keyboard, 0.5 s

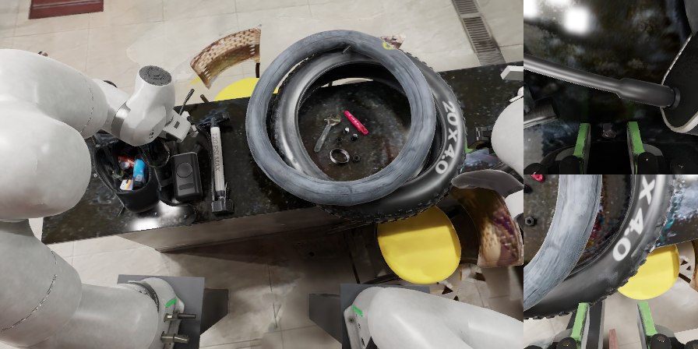R 457 612 272, 1 99 17, 100 0 -5, 44. L -342 891 371, -30 94 -17, 49 0 -87, 36. Camera 907, -1 94 33, 100 1 0

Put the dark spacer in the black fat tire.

R> x1 L> f1 x35
